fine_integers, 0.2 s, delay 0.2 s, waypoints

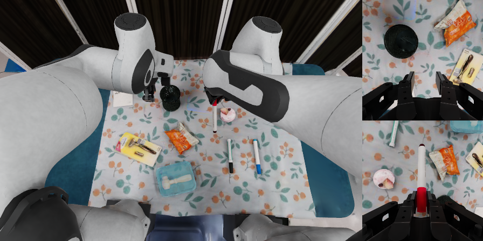R 440 -40 213, -11 21 -97, -33 91 23, 15. L 444 191 210, -2 0 -100, -100 -6 2, 36. Camera 98 36 890, 35 5 -94, 11 -99 -2
44014,-4048,21285,5373,-30061,-3447,1537,44386,19118,20977,22708,-21477,-273,3588

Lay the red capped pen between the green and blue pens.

41262,-8669,17063,3825,-28410,-1983,20,49843,16536,17512,22299,-21721,-323,3586
